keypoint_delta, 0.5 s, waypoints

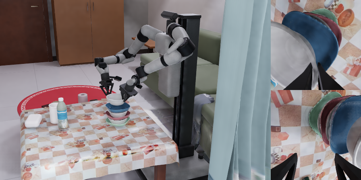R -181 705 1864, 17 91 -38, 41 -41 -81, 59. L -68 694 1723, -32 91 27, 69 42 -59, 8. Camera 873, 0 34 94, 100 0 0

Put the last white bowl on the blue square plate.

R500500500498502503503498497 L502531497493496509504502499
